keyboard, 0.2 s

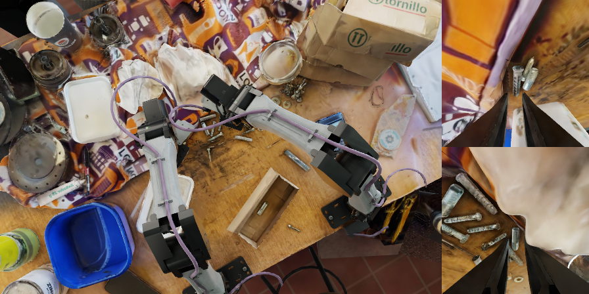R 39 929 140, -5 99 10, 32 -8 94, 24. L -146 930 10, -7 98 -19, 87 -4 -49, 21. Camera 948, 0 100 4, 100 0 0

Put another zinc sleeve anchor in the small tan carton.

R> f1 L> f1
